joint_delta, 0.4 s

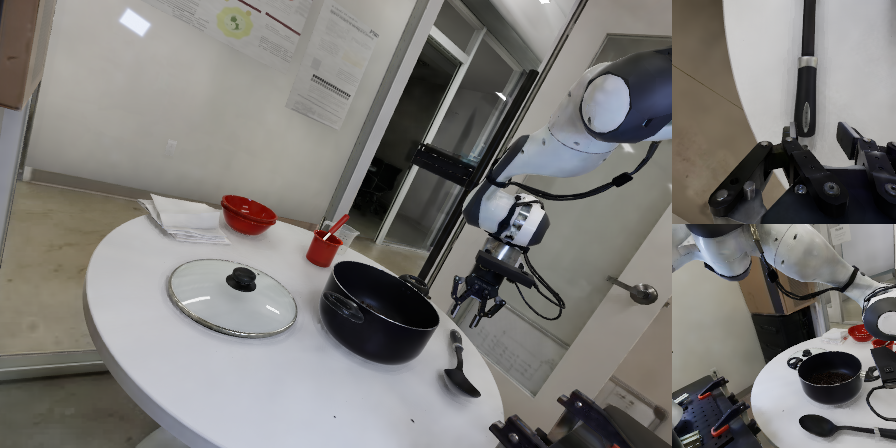R joints -13 68 -34 -81 45 124 -7, 506 -399 64, -11 17 -98, 82 58 1, 46. Camera 142 458 369, 72 -65 -24, -53 -75 40

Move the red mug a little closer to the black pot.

R619389439405457497576499
